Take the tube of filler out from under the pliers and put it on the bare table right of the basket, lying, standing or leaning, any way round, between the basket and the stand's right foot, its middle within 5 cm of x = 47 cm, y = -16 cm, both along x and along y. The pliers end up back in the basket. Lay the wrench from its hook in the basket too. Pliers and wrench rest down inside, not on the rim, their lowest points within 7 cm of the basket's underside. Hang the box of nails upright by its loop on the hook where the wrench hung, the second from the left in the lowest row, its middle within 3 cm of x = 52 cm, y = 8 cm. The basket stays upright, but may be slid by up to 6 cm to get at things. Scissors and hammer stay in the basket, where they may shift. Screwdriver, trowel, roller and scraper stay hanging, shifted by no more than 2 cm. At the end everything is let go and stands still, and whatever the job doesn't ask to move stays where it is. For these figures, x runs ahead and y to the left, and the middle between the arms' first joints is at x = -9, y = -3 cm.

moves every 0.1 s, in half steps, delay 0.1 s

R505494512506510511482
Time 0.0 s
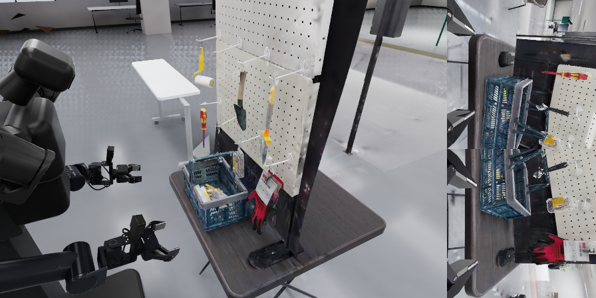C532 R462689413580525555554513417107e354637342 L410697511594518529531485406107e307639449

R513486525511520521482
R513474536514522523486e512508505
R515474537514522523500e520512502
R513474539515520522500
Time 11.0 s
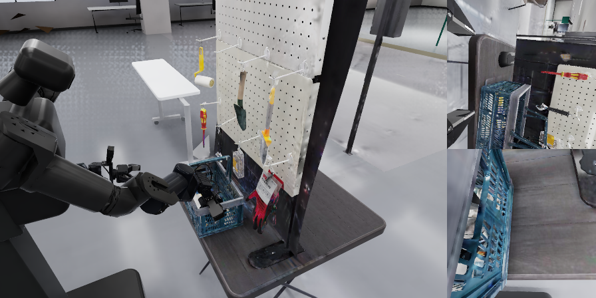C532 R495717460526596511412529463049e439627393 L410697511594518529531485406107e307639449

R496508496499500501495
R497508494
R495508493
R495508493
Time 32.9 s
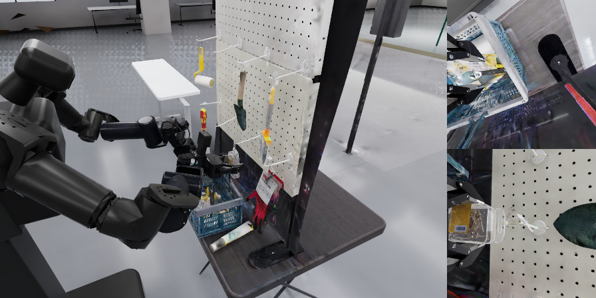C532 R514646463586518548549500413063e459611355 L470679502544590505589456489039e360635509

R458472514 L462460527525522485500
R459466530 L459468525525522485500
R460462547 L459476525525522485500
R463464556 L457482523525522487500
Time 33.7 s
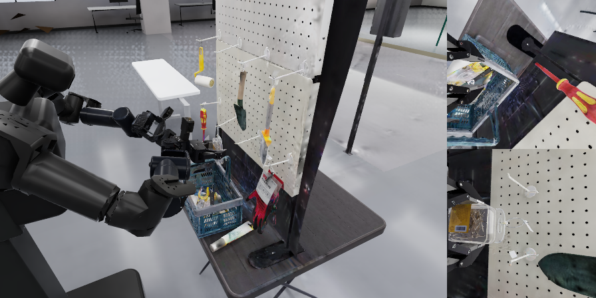C532 R499640478585518549550500413063e458613367 L456667510568572515566449445039e336622524

R472488569 L457492523526524489500
R472488569 L456494522526524489500
R475490564 L457492521525522487500
R480492555e474516549 L461496519522518490500
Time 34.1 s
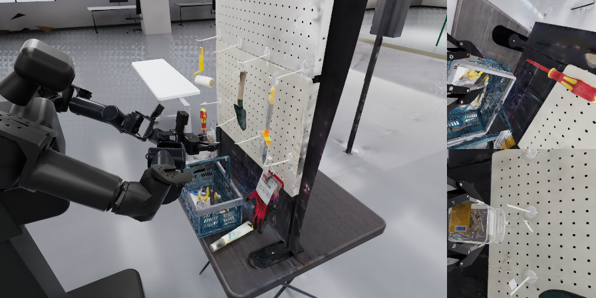C532 R492640491585518549550500413063e454615380 L449664514578561514548455425039e326611529

R488492537e479514532 L471500511515514495500
R495508520 L474496511514514494500
R503514511 L474492514517516491500
R503516508 L474496514517514493500
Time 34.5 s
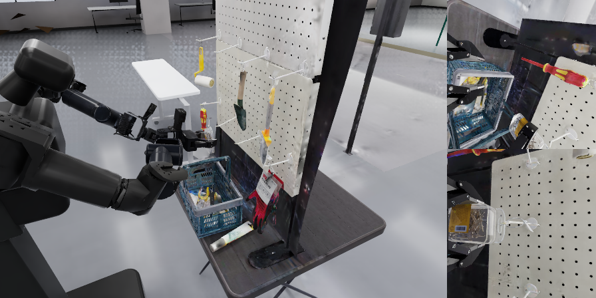C532 R490642497585518549549500413063e450618386 L444662516584553511535461415039e321601532

R502512507 L477500511512510495500
R503508506 L481500507508510497500
R503506506 L482502505508508497500
R502504504 L485500508508506497500
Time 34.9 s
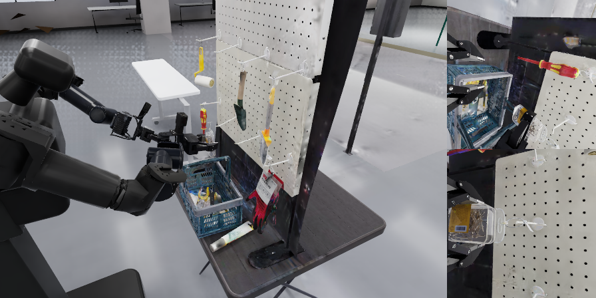C532 R491646498586518548549500413063e449619387 L440661518587548508526468409039e319594533

R502506504 L483502504507508498500
R502506504 L485500505508508497500
R502500504 L490502505506504500500
R499494504 L493506502
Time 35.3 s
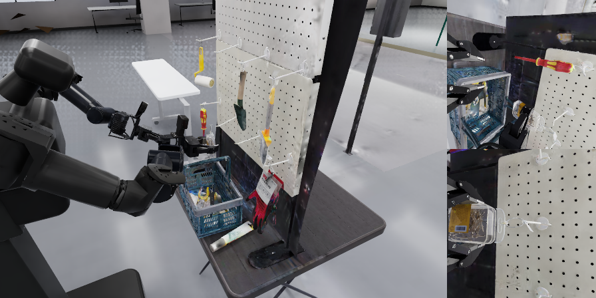C532 R492649498586518548549500413063e448620388 L438660519589545506521472406039e319590534

R499490504
R499490504
R499490504
R499490504
R499492504
R500494503
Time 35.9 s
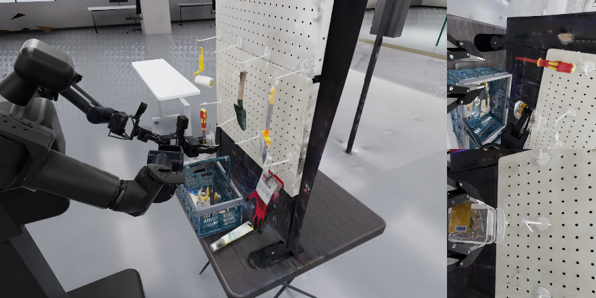C532 R492649498586518549549500413063e448620388 L438661520589546506521472406039e319590534

R501494501
hold
hold
hold
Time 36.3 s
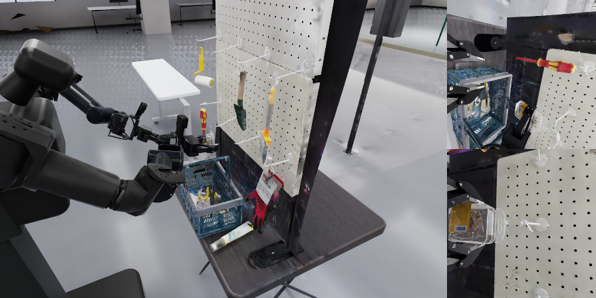C532 R491648499585517549550500413063e448620388 L438661520589546506521472406039e319590534

hold
R506500503
R512498505
R512498505
R512498505
R512498505
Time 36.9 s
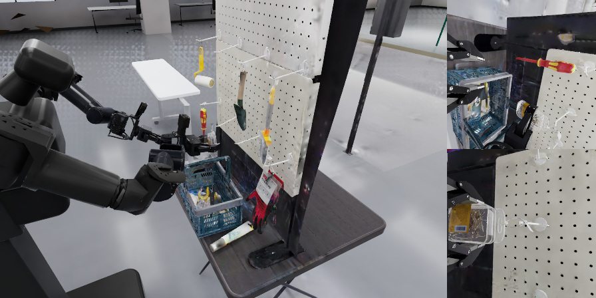C532 R493648500585517549550500413063e448620389 L438661520589546506521472406039e319590534

R512498505
R512498505
R513500506
R512498505
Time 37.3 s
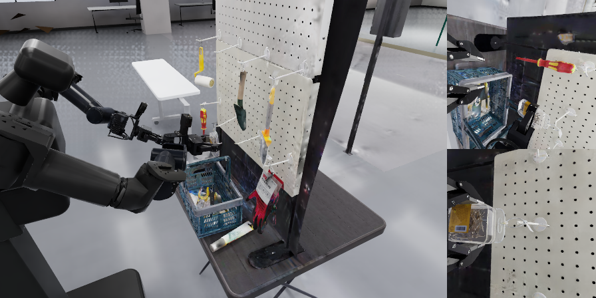C532 R495648501585517549550500413063e448619390 L438661520589546506521472406039e319590534

R510500507
R513500506
R510500504
R512502505
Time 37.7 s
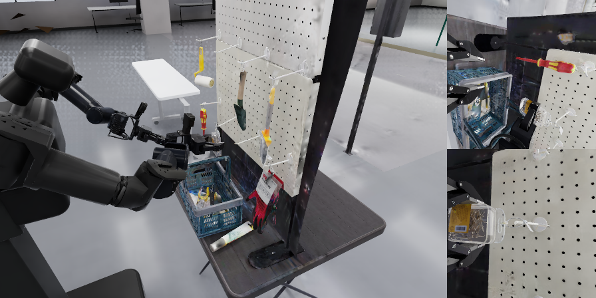C532 R498648502585517549550500413063e447619391 L438661520589546506521472406039e319590534

R512504508
R509502505
R507506504
R506510505
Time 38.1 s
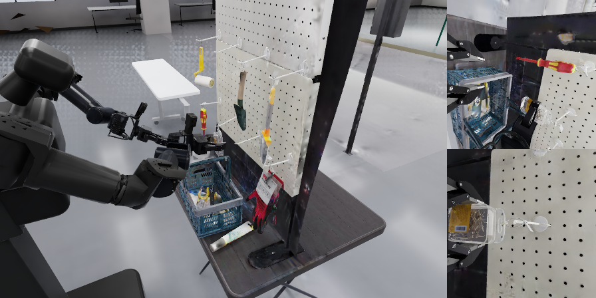C532 R499648503585517549550500413063e447619393 L438661520589546506521472406039e319590534

R504514501
R500518500
R500516500
R497510500
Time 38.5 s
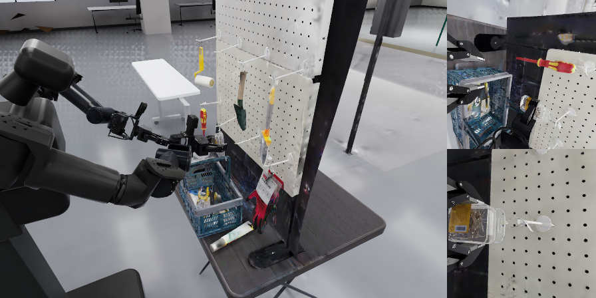C532 R500650503586517549550500413063e445619394 L438661520589546506521472406039e319590534

R499504499
R497504500
R497504500
R497504500
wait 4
R501502499499500501530
R501502499499500501530
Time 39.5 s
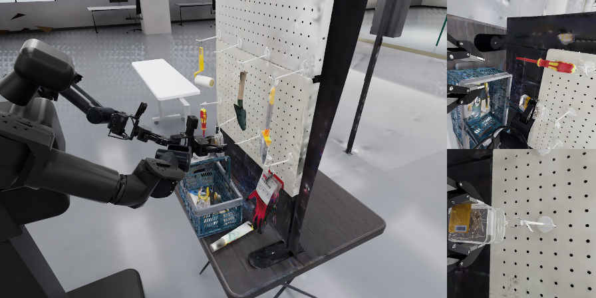C532 R500651503585517549550501413064e445619394 L438661520589546506521472406039e319590534

R500500500500500500526
R501498499500500500509
hold
hold
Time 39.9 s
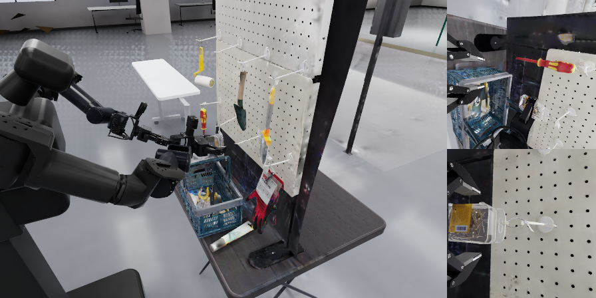C532 R500651503585518549550500413092e445619394 L438661520589546506521472406039e319590534

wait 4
R475492486
R452484473
R443484473
R460494485
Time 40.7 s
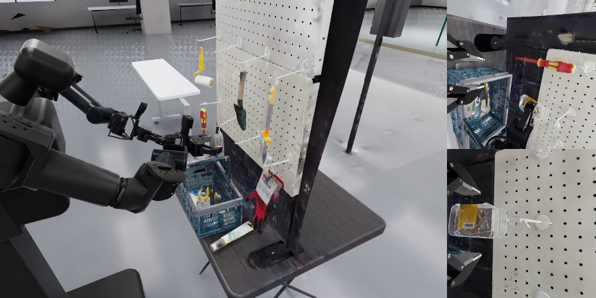C532 R495649499586518548549500413092e447620390 L438661520589546506521472406039e319590534

R468496487
R470494486
R471494487
R475496489
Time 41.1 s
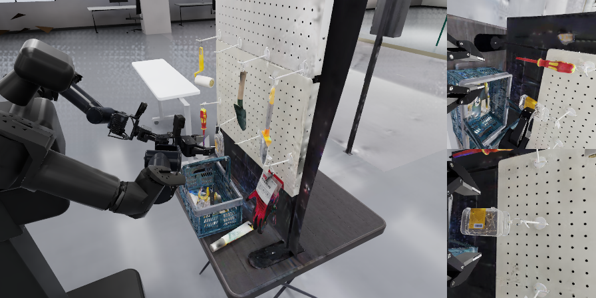C532 R488647496586518549549501413092e448620386 L438661520589546506521472406039e319590534

R480498490
R483500492e494514489
R484500494e491516489
R485500492
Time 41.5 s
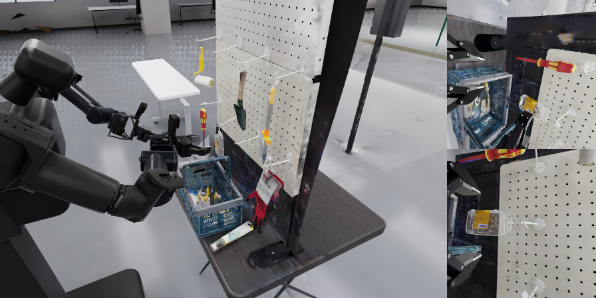C532 R484646494585517549550500413092e448621384 L438661520589546506521472406039e319590534

R488496492
R490496493
R494500497
hold
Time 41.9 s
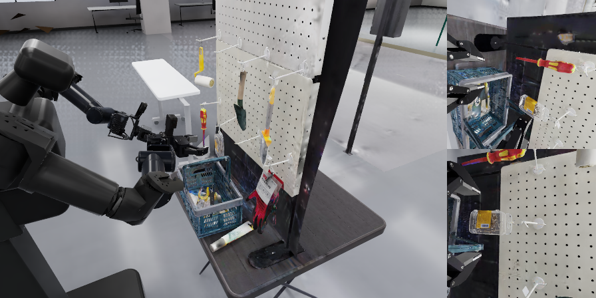C532 R482645493585518549550500413092e448622382 L438661520589546506521472406039e319590534

hold
hold
hold
hold
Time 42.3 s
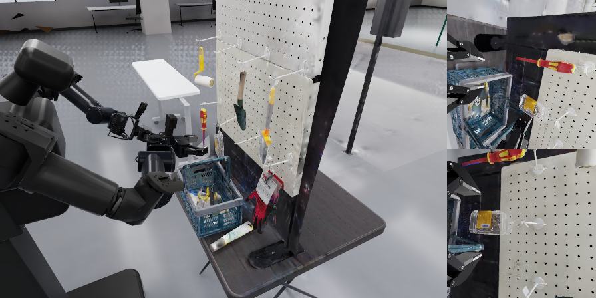C532 R482645493585518549550500413092e448623382 L438661520589546506521472406039e319590534

hold
hold
hold
hold
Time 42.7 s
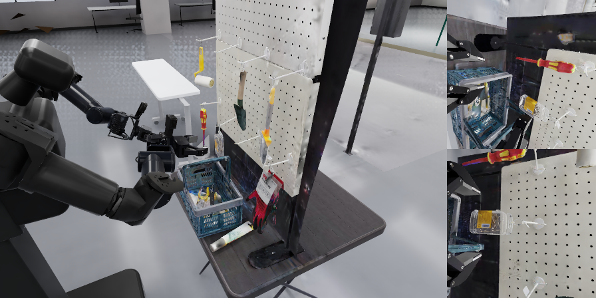C532 R482645493585518549550500413092e448623382 L438661520589546506521472406039e319590534

hold
hold
hold
hold
